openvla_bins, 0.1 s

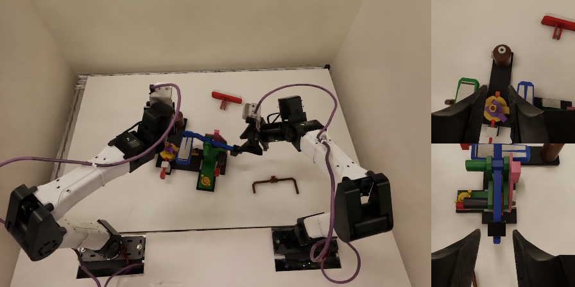R 84 -4 894, -89 10 45, 15 -86 48, 40. L -155 -81 872, 1 -59 81, 100 3 1, 26. Camera 945, -1 -51 -86

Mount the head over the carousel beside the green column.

128 128 128 129 127 128 122 128 128 128 128 128 128 83
